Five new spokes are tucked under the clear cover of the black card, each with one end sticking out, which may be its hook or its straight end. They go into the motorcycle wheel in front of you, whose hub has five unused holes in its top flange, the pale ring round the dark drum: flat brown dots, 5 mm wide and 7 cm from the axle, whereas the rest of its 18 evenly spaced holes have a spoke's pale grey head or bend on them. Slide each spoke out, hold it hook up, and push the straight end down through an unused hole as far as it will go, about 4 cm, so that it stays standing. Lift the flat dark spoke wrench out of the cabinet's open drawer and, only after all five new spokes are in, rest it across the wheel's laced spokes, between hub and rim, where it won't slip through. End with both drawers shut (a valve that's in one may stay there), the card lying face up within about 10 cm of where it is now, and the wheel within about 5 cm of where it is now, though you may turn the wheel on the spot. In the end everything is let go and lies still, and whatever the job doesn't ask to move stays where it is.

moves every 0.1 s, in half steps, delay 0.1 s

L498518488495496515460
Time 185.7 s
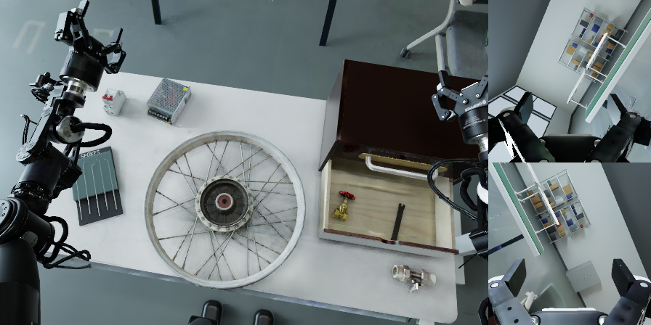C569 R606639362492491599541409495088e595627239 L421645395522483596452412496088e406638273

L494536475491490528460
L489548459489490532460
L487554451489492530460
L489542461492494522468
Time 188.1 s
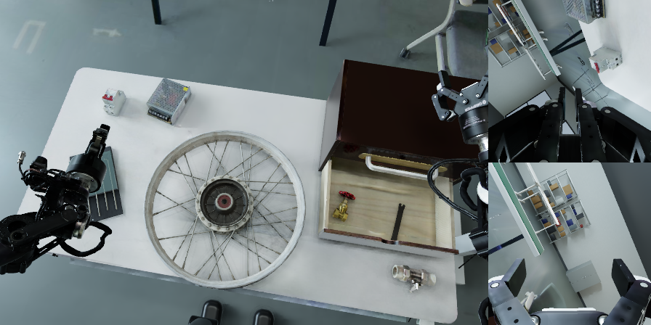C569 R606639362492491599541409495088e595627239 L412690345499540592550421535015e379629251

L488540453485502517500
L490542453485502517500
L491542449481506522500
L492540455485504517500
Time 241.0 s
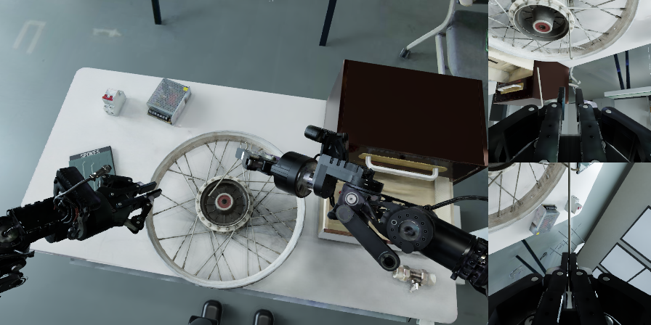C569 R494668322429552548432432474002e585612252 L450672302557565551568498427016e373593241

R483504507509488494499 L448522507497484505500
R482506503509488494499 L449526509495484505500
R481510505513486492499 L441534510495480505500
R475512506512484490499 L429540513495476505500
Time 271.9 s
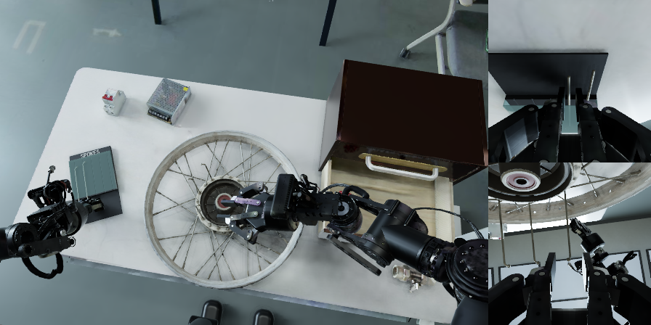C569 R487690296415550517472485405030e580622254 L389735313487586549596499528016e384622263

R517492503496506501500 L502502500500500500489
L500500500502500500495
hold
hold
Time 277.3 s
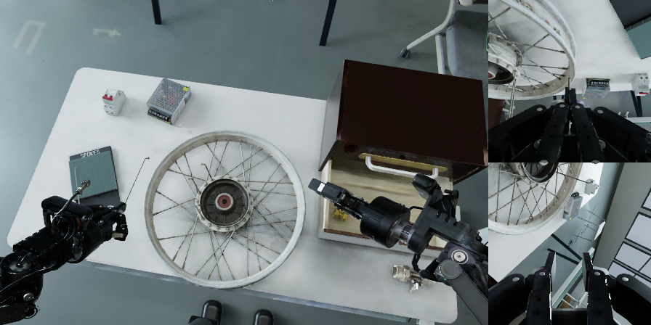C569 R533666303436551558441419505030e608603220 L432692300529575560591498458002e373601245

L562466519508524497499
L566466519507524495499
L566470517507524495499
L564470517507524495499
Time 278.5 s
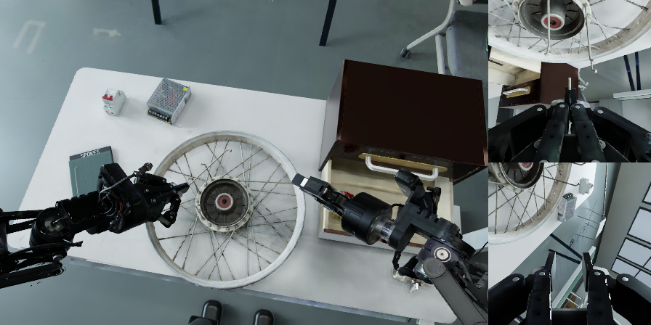C569 R522662305437550559445417511030e605604227 L471676304564563544558498419002e379605257

R441496510497500505500 L570492494505526493499
R442506518495502505500 L572500491505528493499
R449506519495502505500 L561504491503522493499
R457512520 L534500498501510496499
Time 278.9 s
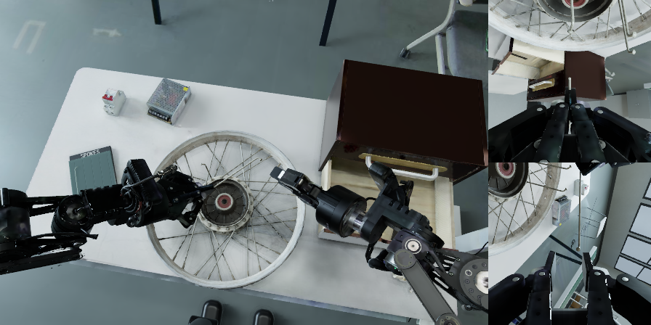C569 R512662308436550558448416515030e601607235 L483676302574559534543498410002e383608263

R465518522 L512498500
R471520519 L502498502
R476518516
R480514514
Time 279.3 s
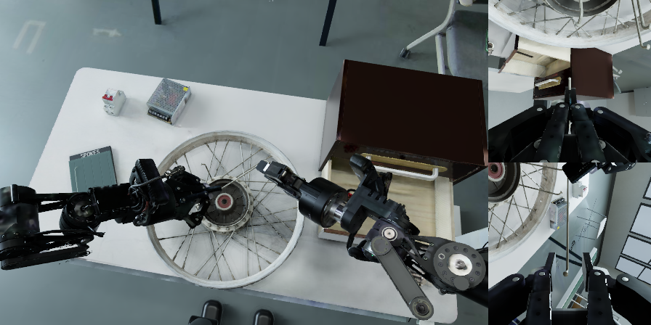C569 R507665312436550558448416515030e597610241 L484676302574558533542497409002e384609265

R485510509
R489508506
R489508506
R487510506
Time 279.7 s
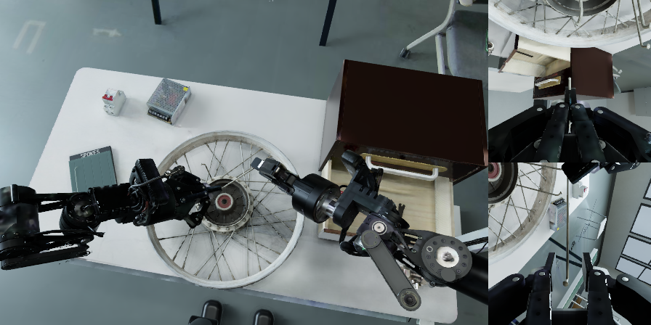C569 R505666314436550558448416515030e595611244 L485676302574558533542497409002e384609265

R487510508
R489508506
R492506503500498502471
R496504501500498502471
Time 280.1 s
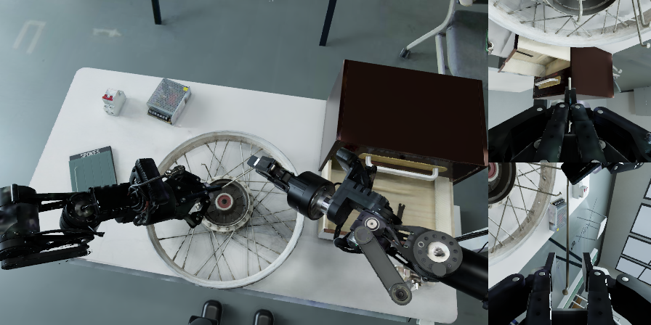C569 R503667316436550558448416514019e593612245 L485676302574558533542497409002e384609265

R498504498500500500482
R498502498
R496502499
R496502499
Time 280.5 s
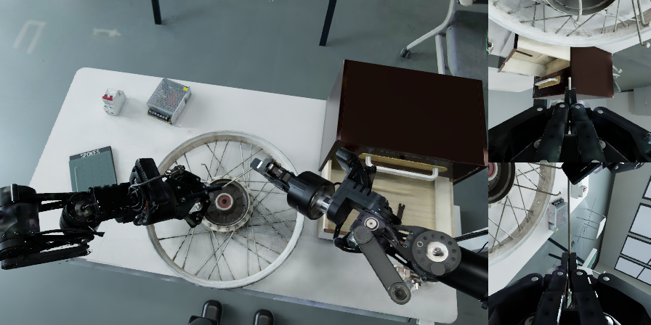C569 R503668316436549559448416515002e593613245 L485676303574558533542497409002e385609265

R495502497
R498500498
R498500498
hold
R498502498
R498502498
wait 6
L502500500502500500515
L502500500502500500515
L500500500500500500511
hold
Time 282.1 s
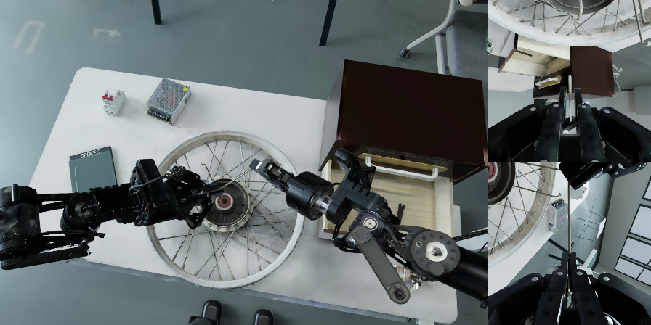C569 R503668315435550558448416514002e593613245 L485675302575558533542498409015e384609265

hold
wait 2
L485490497
L472480489
R496502501509490492499 L456466481
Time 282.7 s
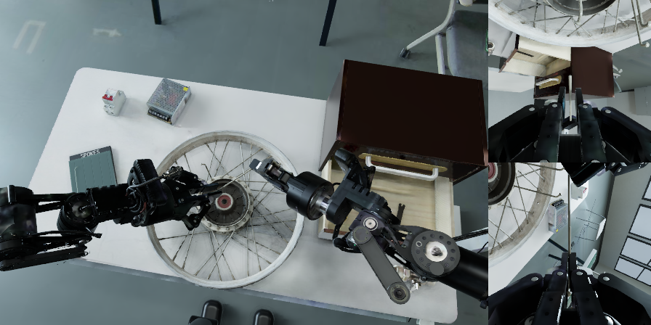C569 R503668315435550558448416514002e593612245 L483674301575558533542498409015e382607262

R490504504518480485499 L448460479
R491500506512484488499 L461472489
R491500506510486490499 L452486502501488504500
R489504508516484487499 L436494505497478507500
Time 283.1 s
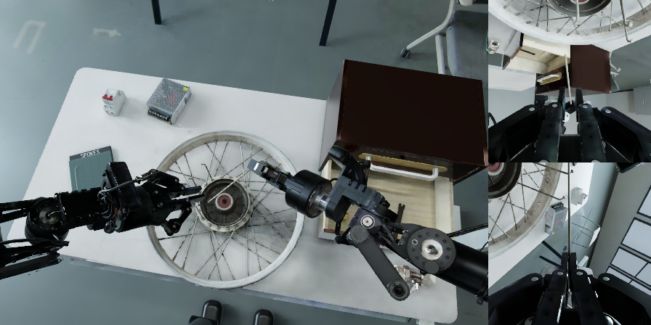C569 R501669316433550555440420500002e592612247 L474668298573558535544498410015e377601253

R487506508516484489499 L432496508497476507500
R487506508514484489499 L432504506497478507500
R489506508514484489499 L428512507497478507500
R489504508514484489499 L424516507495476505500
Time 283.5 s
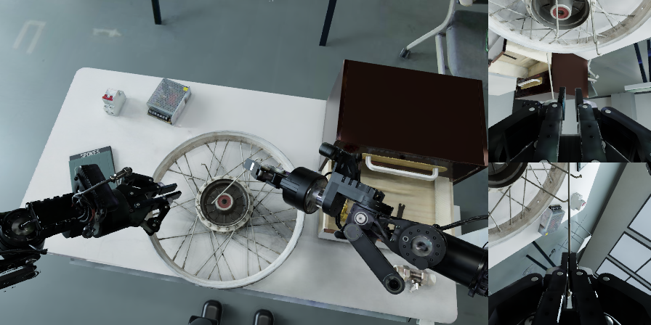C569 R499670317431550553435426484002e590611249 L460669300564562544558498419015e373597244

R493504505509488492499 L448512505496484503500
R493504507509488492499 L448516505497484505500
R491504508512486490499 L438522507497480505500
R489506508516484489499 L426526509495476505500
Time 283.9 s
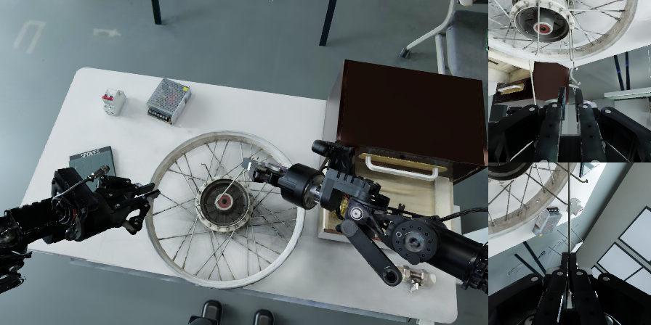C569 R498672318430551550432432472002e588611250 L449672301557565551568498427015e372595238

R491502506511488494499 L446520505497484505500
R493504507509490494499 L448520507497484505500
R492506510515486491499 L438528507497480505500
R489508508516484489499 L426534509495476505500
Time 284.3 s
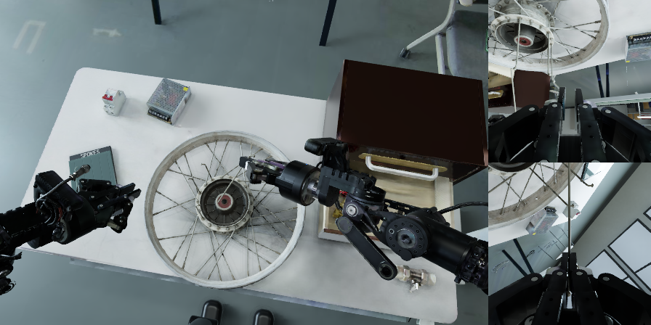C569 R496673319428550548432439460002e585611252 L438676303548568556577498436015e371594234

R491504506509488492499 L448524505495484505500
R491502506509488492499 L450524505497484505500
R491504508515486491499 L440532506494480503500
R491508508517484491499 L430540506492476503500
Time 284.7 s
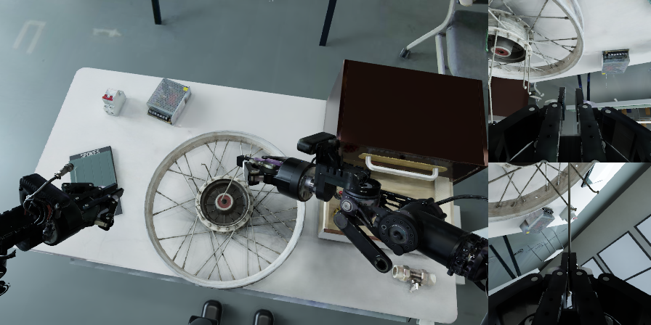C569 R494674320426550545433447448002e583611254 L427682304539571559585498447015e371593234

R493504507511490494499 L452526504496484503500
R491504508511488494499 L456528504494484503500
R490506510517484491499 L444536506494478503500
R490508510516484489499 L440538506495476505500
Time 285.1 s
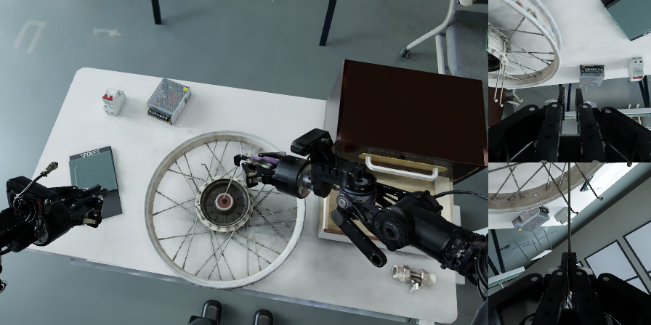C569 R493676322425550542436457437002e580612255 L416687306529573562591498459015e371594235

R490506510519482491499 L442542504492476503500
R488506510521480490499 L442544506490474504500
R490508510517484491499 L448538503492478503500
R487508508517482491499 L452538504492478501500
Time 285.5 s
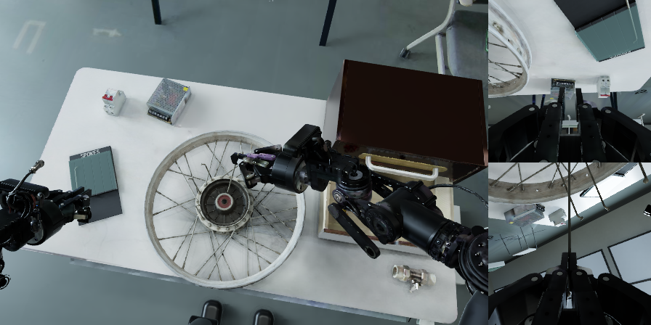C569 R491678323423551539442469425002e577613257 L405695308517577562597499475015e372596238

R488508510521478490499 L446546505492472501500
R490506510517484493499 L458538503494478503500
R490508510517484493499 L462542501492478501500
R489510508521480490499 L454548504490472502500
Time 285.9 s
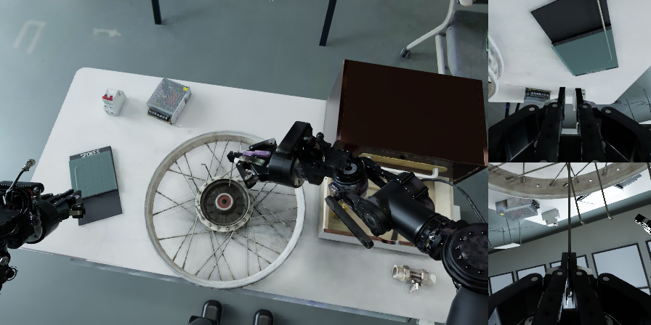C569 R489679324421550535451483414002e572614259 L395703309505580560600498493015e372600242

R491508508517484491499 L466538502492480501500
R491506506517484493499 L472540503494482499500
R493504505519482493499 L468546504492476499500
R493504505515484493499 L474542503492480501500
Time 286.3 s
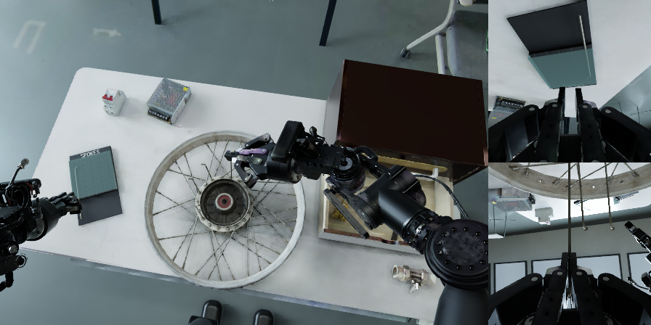C569 R487681325420551532462498407002e569615260 L387711310495584555599499511015e374604247

R495508505508492497499 L486536502496484501500
R496510503 L490534500496484499500
R498510500 L494530499496488499500
R498508500 L496522501496490501500
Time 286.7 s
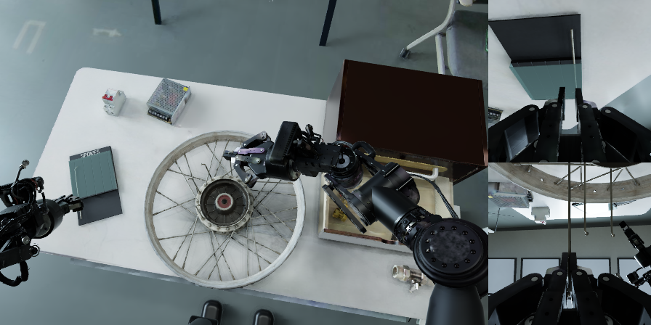C569 R487682326419551530466501406002e567617261 L385718310490585551598498522015e375609251

R498506500 L496518499496492501500
R500506500 L498516500498494500500
R500504500 L496518499498494500500
R498510500 L498512498
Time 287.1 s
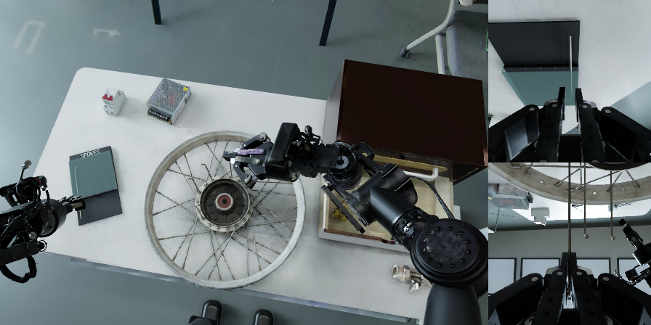C569 R487684326419551530466501406002e566618261 L384721310487586549596499527015e376611253

R496512501 L498504500
R498510500
Re506512497
Re506510497
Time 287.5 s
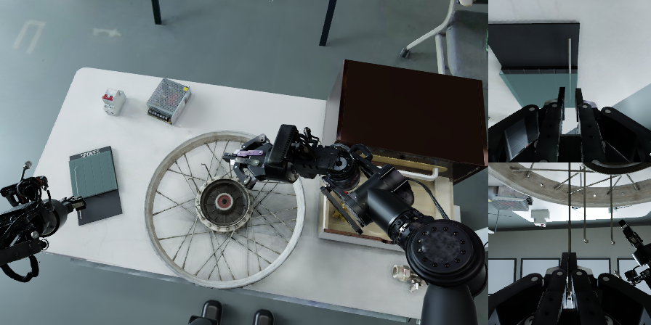C569 R486685326419551530466502406002e566619261 L384721310487586549596499527015e376612253

hold
R503498504
R503498504
R503498504
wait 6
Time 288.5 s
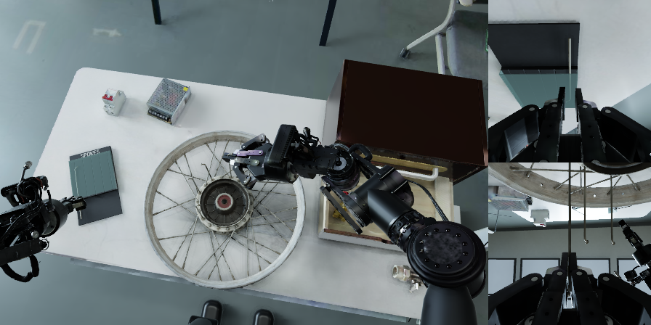C569 R486685326419551530466502406002e566620261 L384722310487586549596499527015e376612253

R498502498
R495502497
R496504499
R498506498
R498508498
R495508497
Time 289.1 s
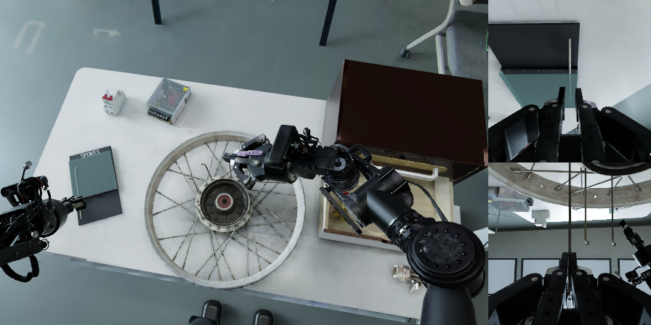C569 R486686326420551531465502406003e566621261 L384722310487586549596499527015e376612253

R495510497
R495510497
R496510499
R496510501
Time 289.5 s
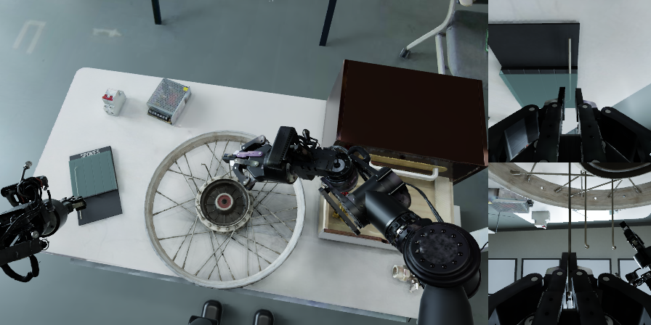C569 R486687326420551531465502406003e565622260 L384722310487586549596499527015e376612253

R496510501
R496510499
R500500500
R500500500
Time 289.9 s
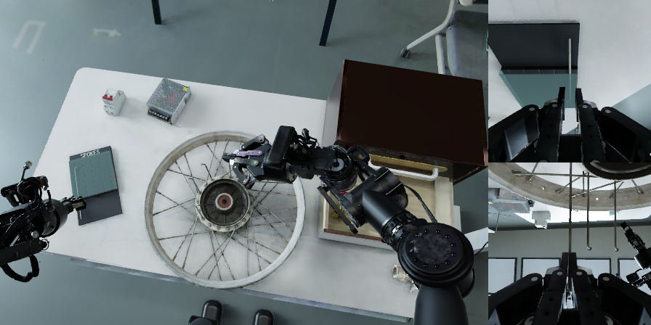C569 R486688327419550531465502406002e564623261 L384722310487586549596499527015e376612253

hold
hold
hold
hold
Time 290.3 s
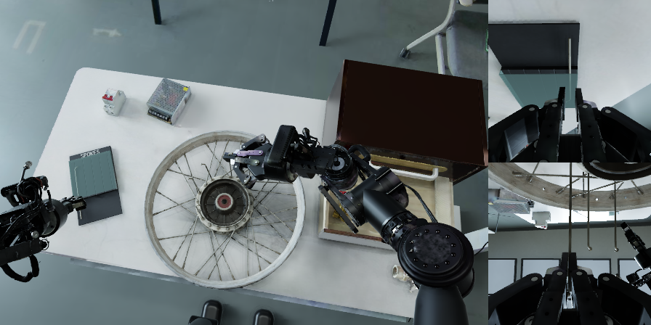C569 R486688327419551531465502406002e564622261 L384722310487586549596499527015e376612253

R498482498
R498464498
R502460500
R505466495502502502499
R503488495
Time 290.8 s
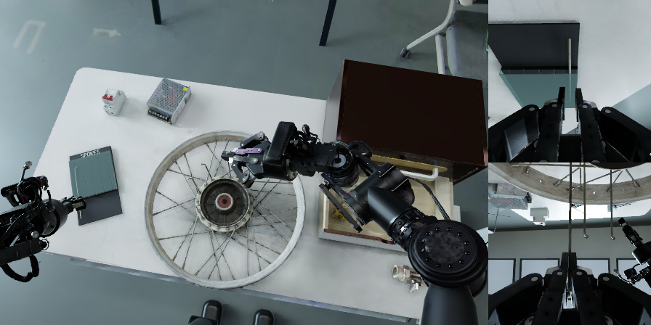C569 R486682325419551530466501406002e566619261 L384722310487586549596499527015e376612253

R502504502
R501512504
R498512500
R498512498
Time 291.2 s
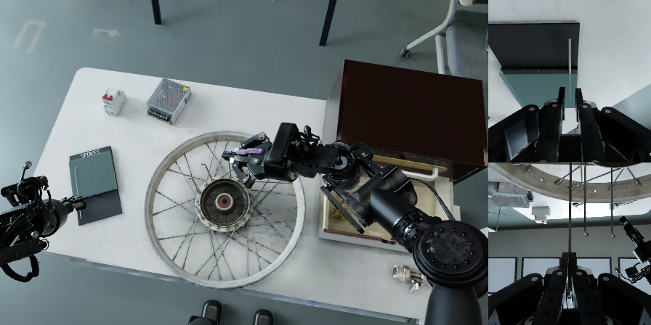C569 R486683326419550531465502406002e567619261 L384722310487586549596499527015e376612253

R498514498
R498510498
R498504498
hold
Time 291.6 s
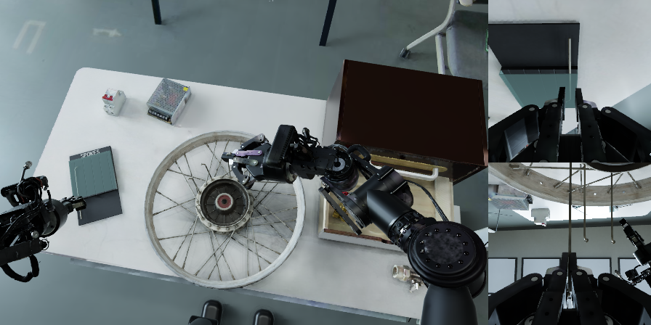C569 R486685326419550531465502406002e566620261 L384722310487586549596499527015e376612253

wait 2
R502502500
R504504499
R502506500
R500506500
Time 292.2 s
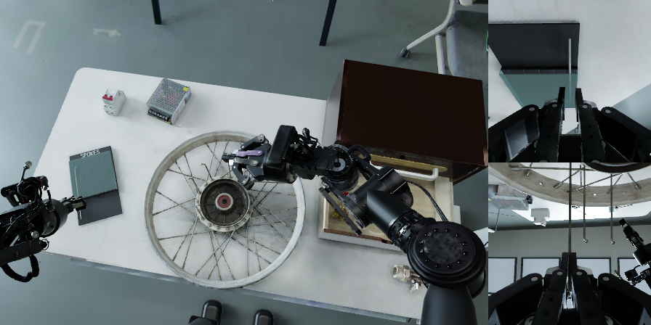C569 R486685326419550531465502406002e566621261 L384722310487586549596499527015e376612253

R500506500
R500506500
R500508500
R498508500
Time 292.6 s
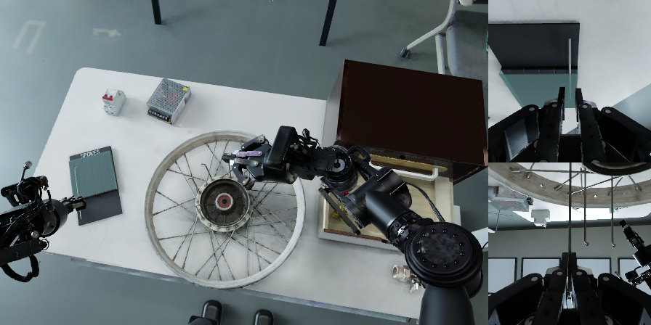C569 R486687326419550531465502406002e565622260 L384722310487586549596499527015e376612253

R498508500
R498508502
R500508502
R500508502
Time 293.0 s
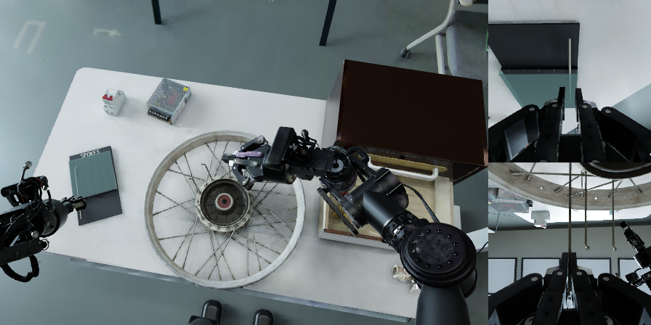C569 R486688327419550531465502406002e564623260 L384722310487586549596499527015e376612253

R500512500
R500514498
R500510498
R500510498
